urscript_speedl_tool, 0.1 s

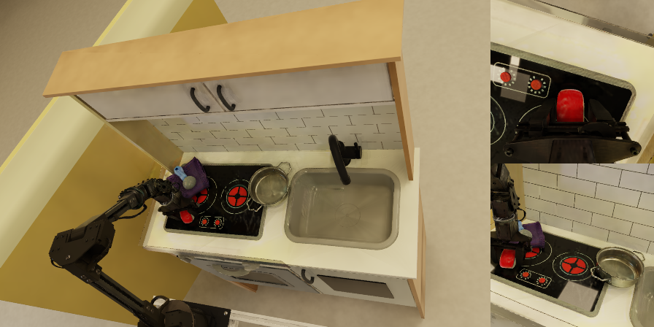R -517 828 379, 1 100 -2, -100 0 -7, 42. Camera 847, -35 81 48, 92 40 0

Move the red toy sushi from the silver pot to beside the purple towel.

speedl(in_tool([0.012, 0.002, -0.083, 0.00, 0.00, 0.00]), a=5)
rq_move(64)
